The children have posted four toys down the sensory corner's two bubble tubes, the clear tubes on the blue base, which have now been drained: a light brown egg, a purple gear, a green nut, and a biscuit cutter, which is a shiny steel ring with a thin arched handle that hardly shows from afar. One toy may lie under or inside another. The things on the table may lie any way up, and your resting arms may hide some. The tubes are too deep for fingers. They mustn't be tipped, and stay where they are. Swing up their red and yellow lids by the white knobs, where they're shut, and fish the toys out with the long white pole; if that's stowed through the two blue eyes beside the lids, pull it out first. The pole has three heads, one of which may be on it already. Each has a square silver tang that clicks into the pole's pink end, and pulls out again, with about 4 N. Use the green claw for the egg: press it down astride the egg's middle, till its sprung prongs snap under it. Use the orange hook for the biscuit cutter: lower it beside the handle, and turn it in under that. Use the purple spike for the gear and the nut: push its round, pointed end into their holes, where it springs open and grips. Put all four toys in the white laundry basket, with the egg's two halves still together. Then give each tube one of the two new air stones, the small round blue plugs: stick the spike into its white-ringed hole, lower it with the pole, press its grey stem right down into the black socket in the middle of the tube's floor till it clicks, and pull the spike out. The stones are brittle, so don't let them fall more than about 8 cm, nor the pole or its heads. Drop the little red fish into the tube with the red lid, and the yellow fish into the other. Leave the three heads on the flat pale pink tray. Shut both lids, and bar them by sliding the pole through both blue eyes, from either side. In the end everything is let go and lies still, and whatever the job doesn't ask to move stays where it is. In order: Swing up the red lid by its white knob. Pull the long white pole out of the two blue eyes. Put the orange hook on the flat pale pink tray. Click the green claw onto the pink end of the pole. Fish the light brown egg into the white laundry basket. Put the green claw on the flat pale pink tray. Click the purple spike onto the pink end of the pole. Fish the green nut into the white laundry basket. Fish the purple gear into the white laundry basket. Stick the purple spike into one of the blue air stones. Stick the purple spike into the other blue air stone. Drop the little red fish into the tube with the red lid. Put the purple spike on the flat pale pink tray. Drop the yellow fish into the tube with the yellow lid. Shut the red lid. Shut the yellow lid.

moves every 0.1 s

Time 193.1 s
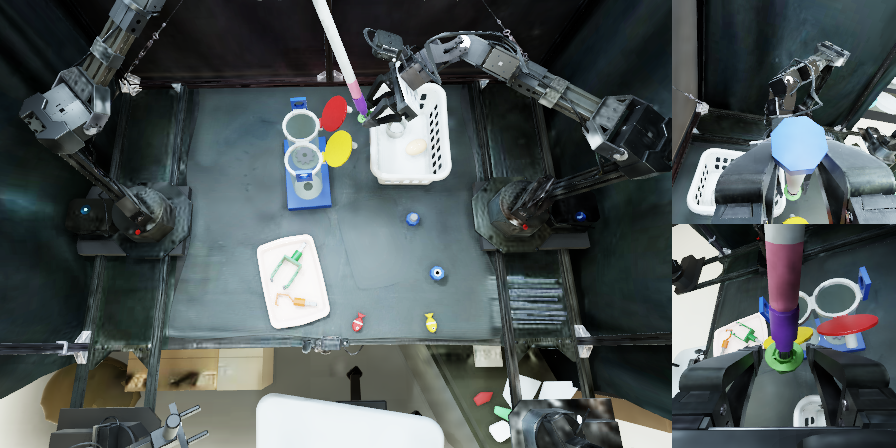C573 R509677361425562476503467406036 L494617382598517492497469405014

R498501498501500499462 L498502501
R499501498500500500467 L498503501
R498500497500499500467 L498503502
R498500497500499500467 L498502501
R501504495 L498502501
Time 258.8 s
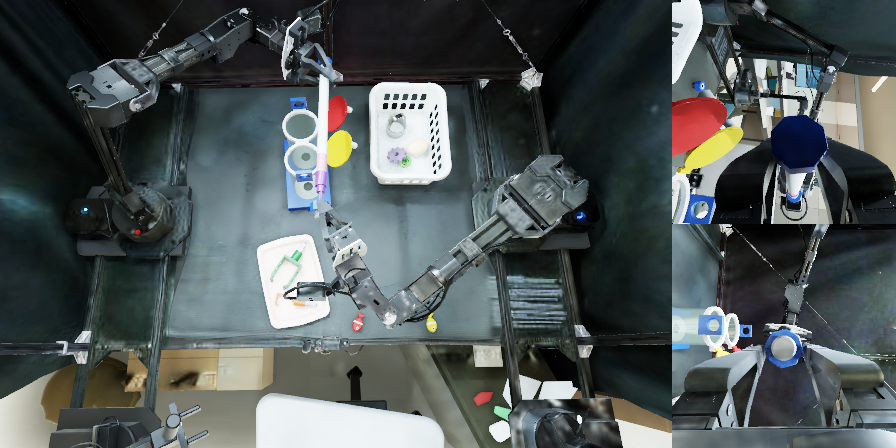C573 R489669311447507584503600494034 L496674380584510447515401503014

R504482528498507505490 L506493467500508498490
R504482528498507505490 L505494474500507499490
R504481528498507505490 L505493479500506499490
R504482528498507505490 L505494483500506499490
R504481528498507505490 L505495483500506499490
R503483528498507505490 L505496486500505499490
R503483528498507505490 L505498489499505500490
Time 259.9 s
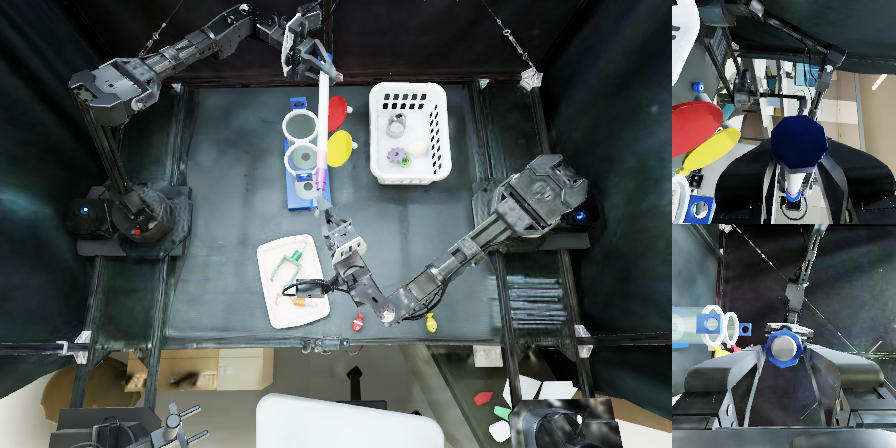C573 R489669313448507585503600494034 L496672381584510446513401502014

R503482524498506505490 L504499495
R504483522498505505490 L504500493
R504483521498505505490 L504500492
R504482521498505505490 L504500492
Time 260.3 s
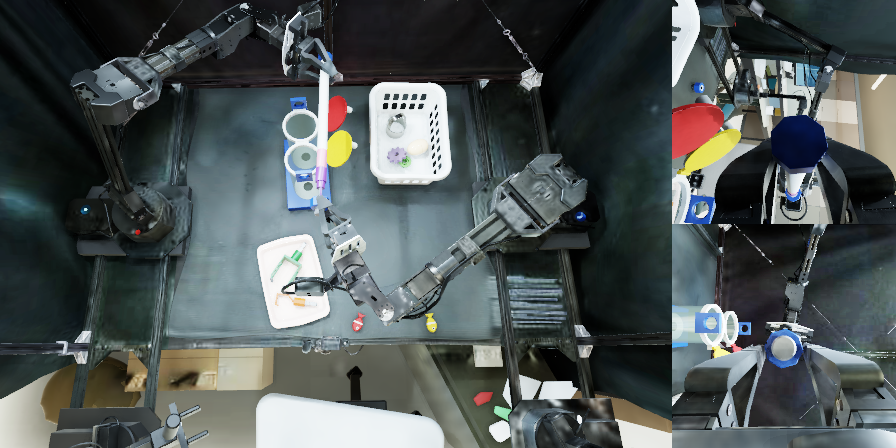C573 R489669313448507585503600494034 L496673382584510446514401503014

R504482521498505505490 L504500492
R504482520498504505490 L503499492
R504482520498504505490 L503498492
R504483521498505505490 L503499492
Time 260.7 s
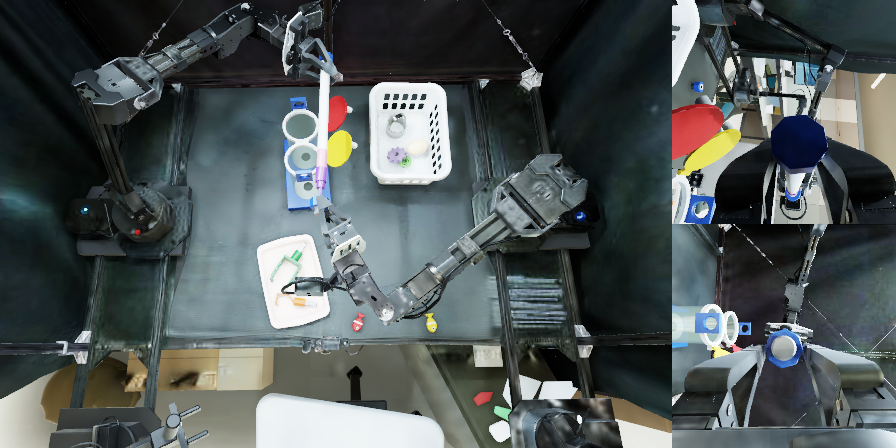C573 R489669313448507585503600494034 L497673381583510445513401503014

R504482521498505505490 L503499493
R504482521498505505490 L502500493
R504482522498505505490 L502500494
R504483522498505505490 L502499495
R504482522498505505490 L502499495
R504482522498505505490 L501499494
R504482522498505505490 L501499494
R504482522498505505490 L501499495
R504483523498505505490 L501499495
R504482523498505505490 L501499495
R504482523498505505490 L501499495
R504482522498505505490 L501499496
R504482523498505505490 L501499495
R504483523498506505490 L501500496
R504482523498506505490 L501499495
R504482523498505505490 L501499496
R504483523498505505490 L500499496
R504482523498505505490 L501500495
R504482523498506505490 L500499496
R504482523498506505490 L501499505
R504482523498505505490 L502500513
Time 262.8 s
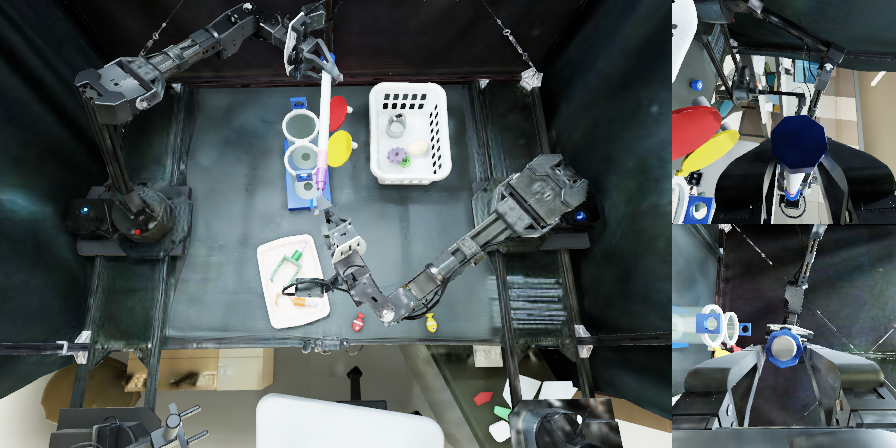C573 R489669313448507585503600494034 L498672381582509444513401503014

R504483523498505505490 L501500515
R504482522498505505490 L499500519
R504482520498504505490 L497500521
R504482518498504505490 L496501523501497500490
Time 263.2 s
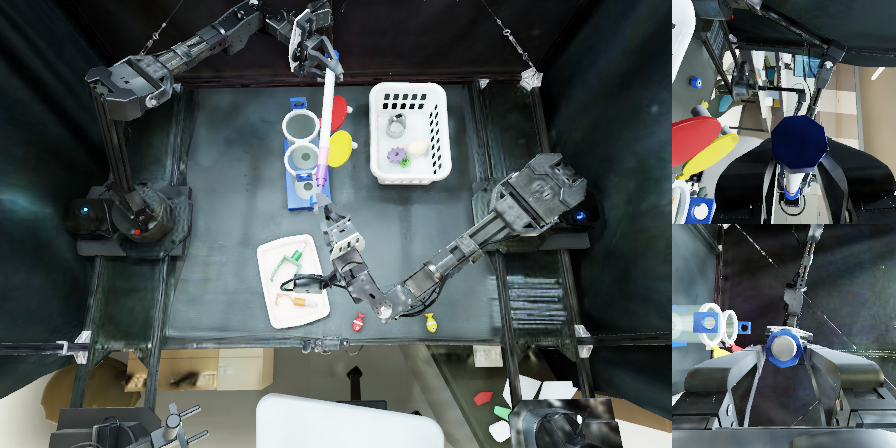C573 R488669315449507586503600494034 L499672382580509441513401503014

R504482517498504505490 L495501525501496500490
R505482513498503505490 L495502526501496500490
R505482511498502505490 L494502526501495500490
R505483510498502505490 L493502521501495500490
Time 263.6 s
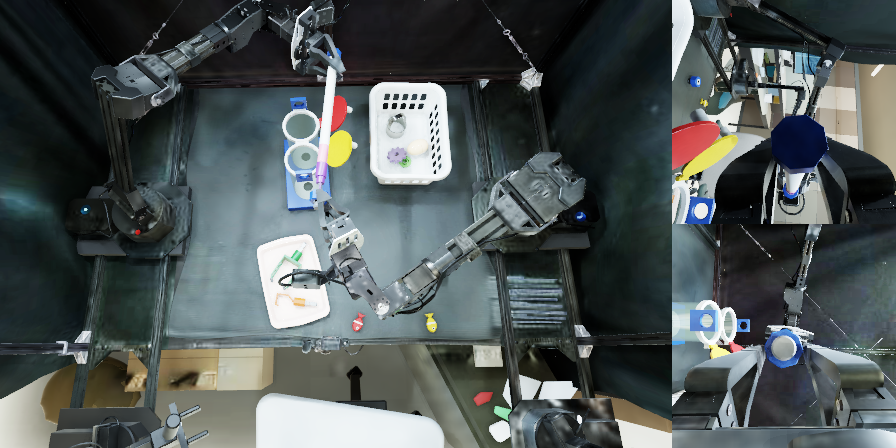C573 R488669316451507587503600494034 L500672383579509440513401503014

R505481510498502505490 L493501517501494500490
R504482510498502505490 L492501516501494500490
R504482509498502505490 L491502518501494500490
R504483510498502505490 L491499518501495499490
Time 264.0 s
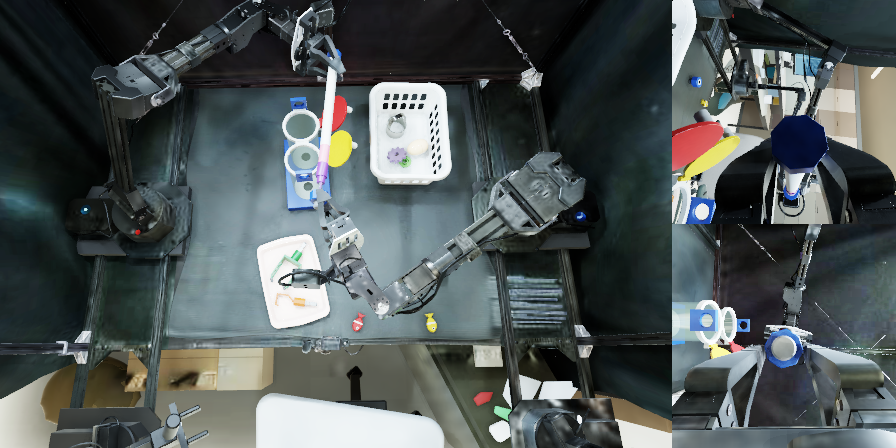C573 R488669316451507587503600494034 L500673383580509440514401504014

R504483510498502505490 L491499517502495499490
R504482509498502505490 L491498517502495499490
R504482510498502505490 L492499517501495500490
R504482510499502505490 L492499517501495500490
R504482509498501505490 L492499517502495499490
R504483509498501505490 L492499517502495499490
R504482509498502505490 L492499517501495500490
R504482510498502505490 L492499517501495500490
R504481510498502505490 L492498517501495499490
R504482509498502505490 L491498517502495499490
R504482510498502505490 L491498517501495500490
R504482510498502505490 L491498517502495499490
R504482509498501505490 L492499517502495499490
R504482509498502505490 L490498512501494500490
R504482509498502505490 L487497507501494500490
R504482509498502505490 L486495502502494499490
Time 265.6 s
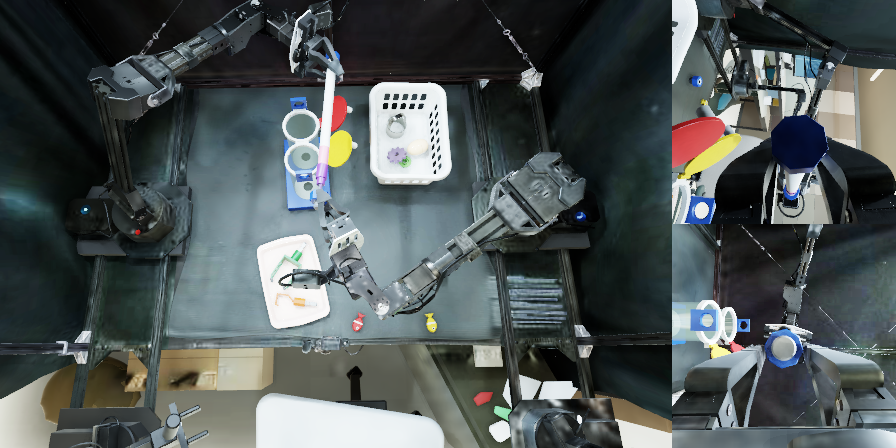C573 R489669316451507587503600494034 L499673382580509441515401504014

R504482510498501505490 L486495499502494499490
R504482510498502505490 L487495498502494499490
R504482509498502505490 L487496499502493499490
R504482510498502505490 L487496499502494499490
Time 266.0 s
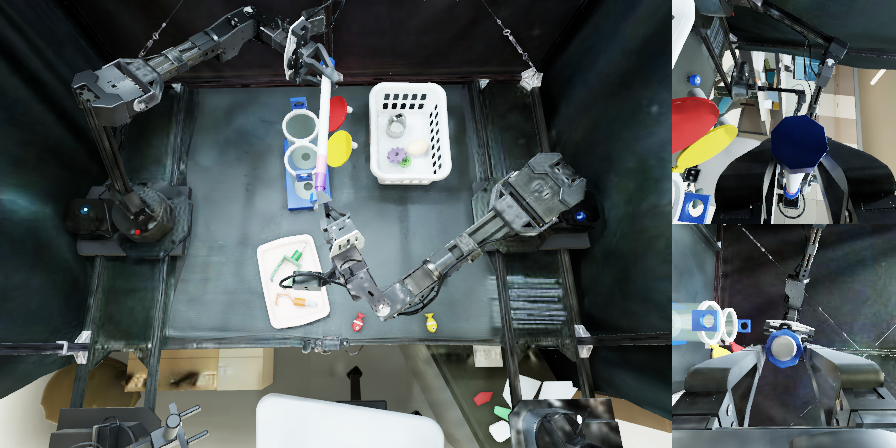C573 R489669315450507586503600494034 L497672378582510444514401504014

R504482512498502505490 L487496497501494499490
R504482515498503505490 L487496494501495499490
R503482518498504505490 L488495491501496499490
R504482519498504505490 L491496494501497500490
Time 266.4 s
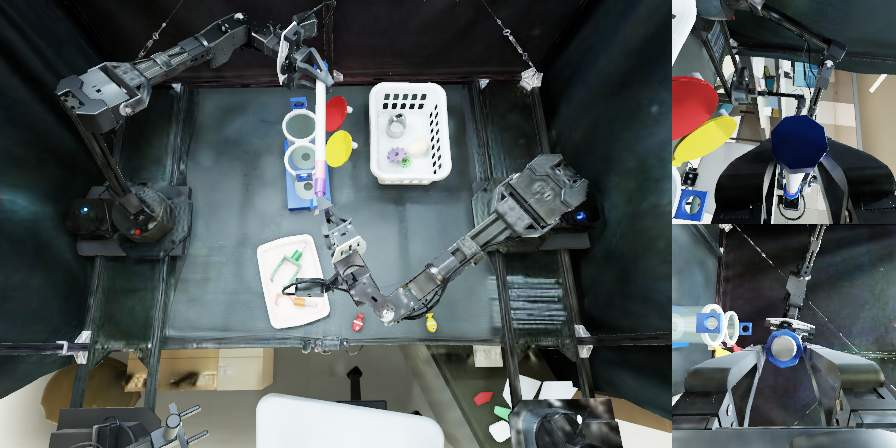C573 R489669313448507585503600494034 L494672376584510447514401504014

R504482522499505505490 L494496496
R504482523498505505490 L495497498
R504482524498506505490 L496497498
R504483524498506505490 L497499505
R504482524498506505490 L498499510
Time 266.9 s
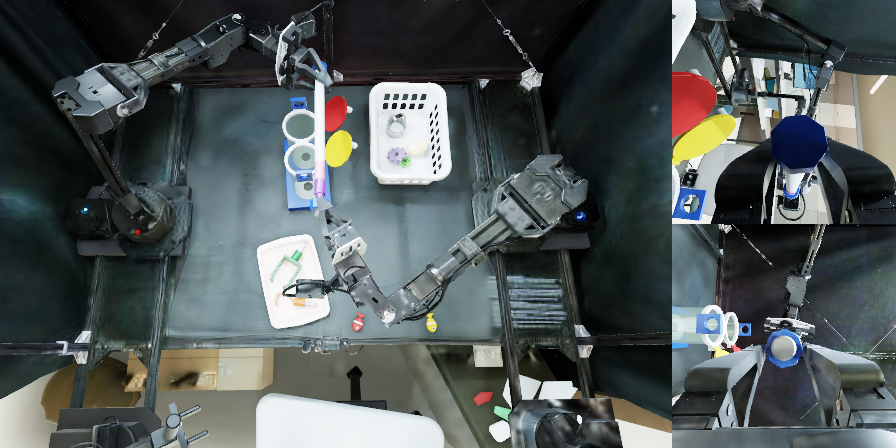C573 R489669312448507585503600494034 L494672375585510448514401504014

R503482524498506505490 L499499513
R504482524498506505490 L499502513
R503483523498505505490 L498503515
R503482522498505505490 L498503517
